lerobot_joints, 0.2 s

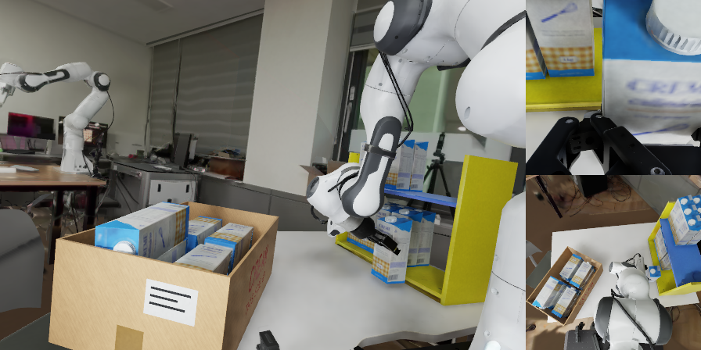R joints -12 43 3 -113 -86 120 -31, 539 -283 116, -1 -87 -49, -100 -1 2, 67. Camera -176 382 359, 96 -29 -7, -28 -95 12
{"j1.pos": -12.4, "j2.pos": 42.6, "j3.pos": 2.8, "j4.pos": -113.3, "j5.pos": -85.6, "j6.pos": 119.8, "j7.pos": -31.0, "grip.pos": 76}

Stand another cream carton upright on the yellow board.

{"j1.pos": -12.8, "j2.pos": 38.6, "j3.pos": 1.5, "j4.pos": -116.2, "j5.pos": -90.0, "j6.pos": 121.5, "j7.pos": -31.1, "grip.pos": 32}
